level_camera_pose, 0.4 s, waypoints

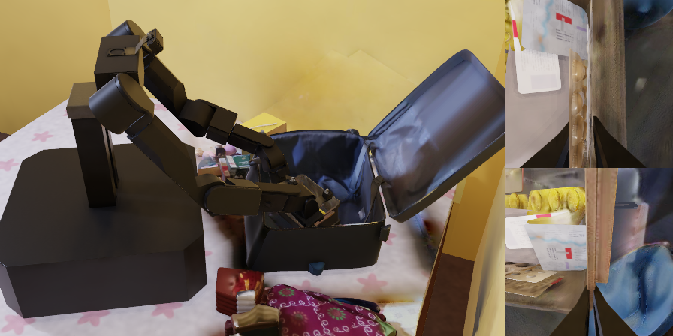R 192 1208 1423, 20 94 29, 57 13 -81, 4. L 118 1225 1559, 26 91 -33, -84 5 -54, 17. Camera 1318, 0 56 83, 100 0 0
R548802606520594529557513419004 L529806640526591467416505446017

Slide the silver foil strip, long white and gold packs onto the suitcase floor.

R548802606520594529557513419000 L529805638526591468415505447004
